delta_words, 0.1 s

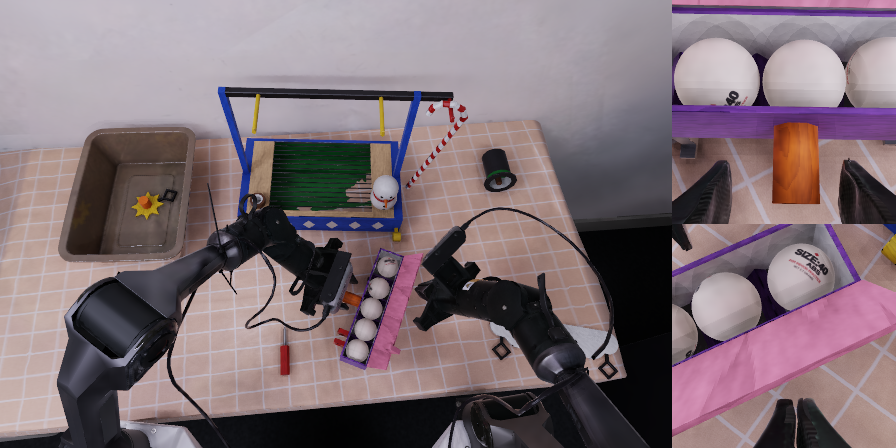R 168 742 227, -35 87 34, 71 0 71, 0. L 33 782 232, 60 76 -24, -35 -1 -94, 46. Camera 856, 2 90 43, 100 -2 0

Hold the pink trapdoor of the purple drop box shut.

R right 0 L right 5 down 9 near 3 tipaway 1 cw 1 close 1
